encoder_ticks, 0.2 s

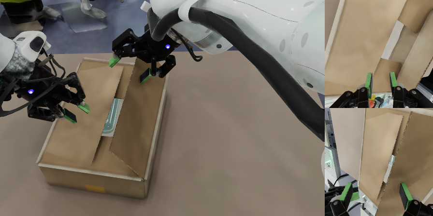R joints 40 4 -13 -114 49 127 -1, 506 -7 206, -4 66 -75, 4 -75 -66, 87. L joints -34 -22 3 -143 -32 139 -27, 401 97 184, 9 -49 -86, 30 -81 50, 35. Camera -99 -88 826, 62 -1 -78, -1 -100 0
2509,2090,1901,754,2604,3488,2041,87,1662,1798,2088,419,1680,3630,1741,35

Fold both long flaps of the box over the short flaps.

2529,2140,1914,796,2548,3513,2101,87,1684,1822,2101,437,1682,3632,1716,0
